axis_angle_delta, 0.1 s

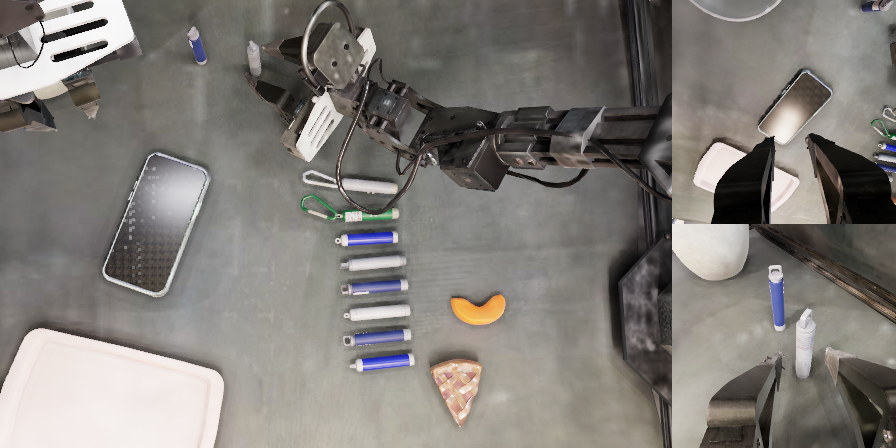R 284 34 34, 46 82 -34, 87 -49 1, 31. L 167 183 202, 0 2 -100, 37 -93 -2, 25. Camera -3 1 701, 16 -7 -98, 0 -100 7

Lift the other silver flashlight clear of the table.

right position: 0.3 0.4 -0.1; rotation: -0.78 0.59 -0.20 0.2; gripper: 3.3
left position: 0.0 0.0 0.0; gripper: 2.6
